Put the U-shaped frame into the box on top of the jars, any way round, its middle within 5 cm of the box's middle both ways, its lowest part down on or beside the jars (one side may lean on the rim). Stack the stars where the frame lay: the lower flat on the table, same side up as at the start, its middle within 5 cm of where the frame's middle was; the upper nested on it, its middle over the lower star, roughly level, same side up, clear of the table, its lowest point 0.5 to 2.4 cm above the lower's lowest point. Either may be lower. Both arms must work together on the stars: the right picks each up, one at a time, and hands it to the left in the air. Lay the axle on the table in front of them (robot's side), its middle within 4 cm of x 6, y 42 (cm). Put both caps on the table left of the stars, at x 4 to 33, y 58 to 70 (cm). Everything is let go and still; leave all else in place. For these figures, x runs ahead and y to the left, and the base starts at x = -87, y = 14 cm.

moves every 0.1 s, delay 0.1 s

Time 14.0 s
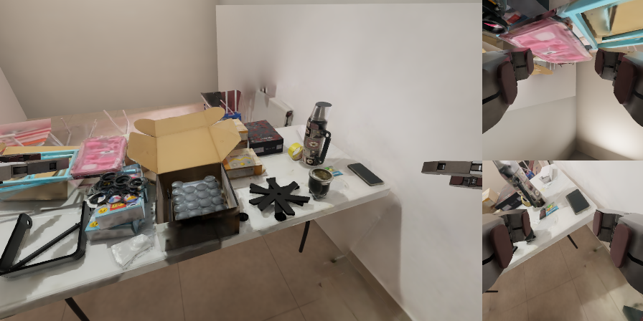C534 R660604393478556580591541496101e692587237 L344609408523543587403499526102e312586234 E500534

B520496491
B520496490
B520496490
B519496490
B519496490
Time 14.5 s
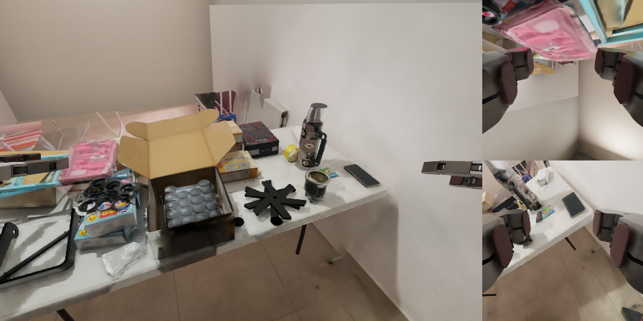C534 R659609392479556580591541495101e689592235 L344614410524543587404499527102e309590235 E500534

B519496490
B519496491
B520496490
B520496490
B515497493
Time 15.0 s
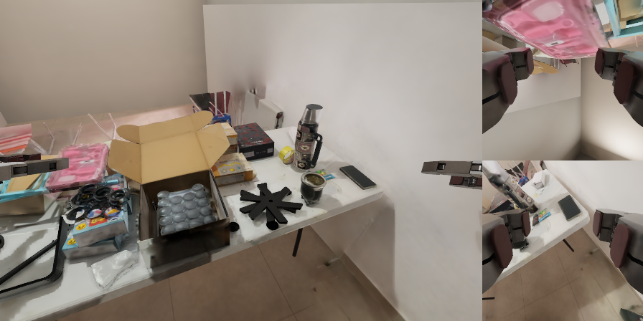C534 R660608395478556580591541496101e692591238 L344612409523543587403499526102e312589234 E500534

B510497495
B505498497
hold
hold
hold
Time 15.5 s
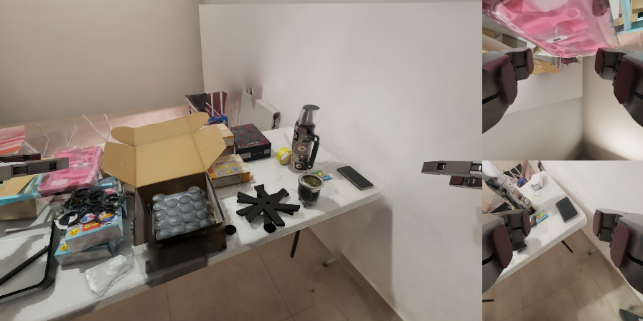C534 R659606393478556580591541496101e690589236 L343610409523543587403499526102e310587234 E500534

hold
L500500498e500501500
L499502494498502502500e499497501
L499502489495504505500e497490505
L499503483492505507500e496484507
L499501479491507509500e496480508
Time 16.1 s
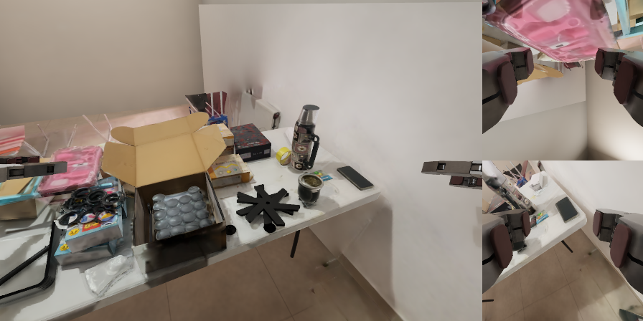C534 R658606393478556580591541496101e690589236 L343612405525549583405497530102e309584235 E500534

L500500473490508510500e496478509
L500496468490509510500e497477509
L502495463489510510500e498475510
L502490461489510510500e498474511
L504490458489510509500e499476511
